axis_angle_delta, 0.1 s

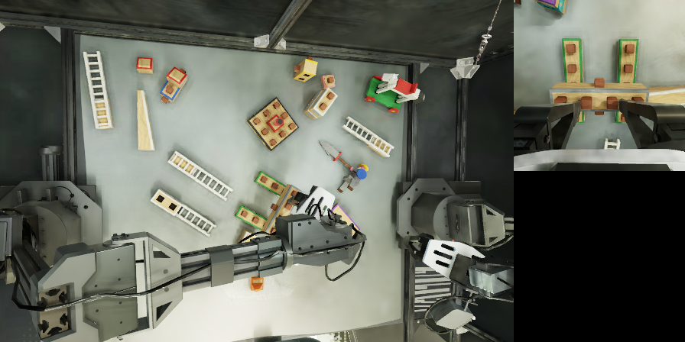R -25 -273 197, -1 1 -100, -34 -94 -1, 34. L 30 -21 95, -1 0 -100, -87 50 1, 45. Camera 144 198 711, -3 -24 -97, 1 -97 24

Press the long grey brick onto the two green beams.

right position: 0.0 0.0 0.0; gripper: 3.5
left position: -0.2 0.0 -0.8; rotation: -0.43 -0.90 0.08 0.2; gripper: 0.0
